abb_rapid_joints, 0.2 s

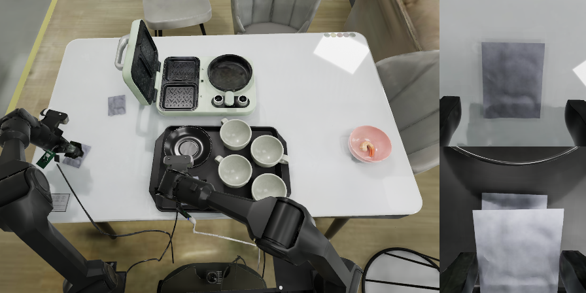R joints 62 126 -100 -15 63 68, 253 91 54, 24 -1 -97, 4 -100 2, 60. L joints 29 121 -93 -10 62 54, 391 482 59, 13 -5 -99, -33 -94 1, 78. Camera 7 -13 856, 44 1 -90, -1 -100 -1
T_ROB_R: MoveAbsJ [62.5,125.8,-100.1,-15.3,63.1,67.5], vmax, fine, tool0;
T_ROB_R: g_MoveTo 60.3;
T_ROB_L: MoveAbsJ [29.5,121.4,-92.8,-10.4,61.6,54.0], vmax, fine, tool0;
T_ROB_L: g_MoveTo 77.7;

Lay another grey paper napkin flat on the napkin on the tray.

T_ROB_R: MoveAbsJ [62.6,124.2,-100.5,-18.2,62.8,68.6], vmax, fine, tool0;
T_ROB_R: g_MoveTo 57.2;
T_ROB_L: g_MoveTo 78.4;
